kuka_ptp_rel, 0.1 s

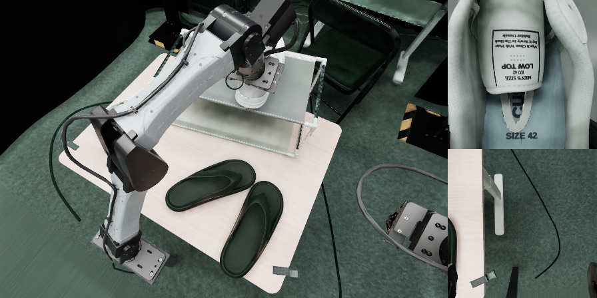R joints -13 77 97 -84 -5 -11, 275 -278 309, 45 -1 -89, -1 -100 0, 98. L joints -17 120 135 -74 -13 -20, 487 123 275, 55 8 -83, 12 -99 -1, 78. Camera 66 -26 713, 41 23 -88, 49 -87 0

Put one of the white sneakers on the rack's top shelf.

L: PTP_REL {A1 0.00, A2 0.01, A3 -0.08, A4 0.10, A5 0.01, A6 -0.01}
L: GRIP(37.6)
